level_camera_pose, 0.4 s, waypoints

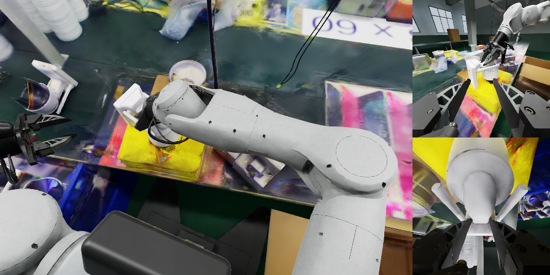R -185 611 340, -55 74 40, -59 0 -80, 40. L -370 559 259, 85 28 44, 46 0 -89, 54. Camera 818, 0 93 38, 100 0 0
R454653335445574540441500420040 L407640315585528544546500411054

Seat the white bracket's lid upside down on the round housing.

R454653335445574540441500420058
